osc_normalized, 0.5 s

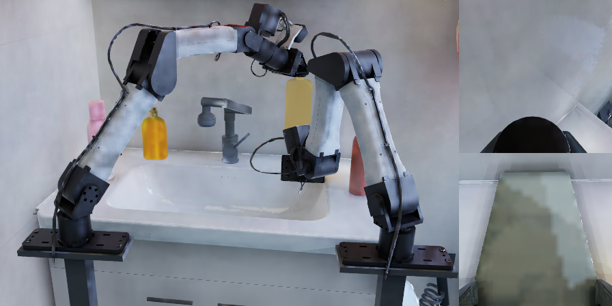R 430 -158 143, 92 -7 -39, -7 -100 1, 65. L 489 -141 403, 64 -64 -42, -71 -70 0, 31. Camera -853 -76 659, 93 9 -35, 9 -100 0

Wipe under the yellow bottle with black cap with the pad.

[-0.003, -0.253, -0.002, 0.011, 0.001, 0.039, 0.48, 0.000, 0.000, 0.000, 0.000, 0.000, 0.000, 1.00]
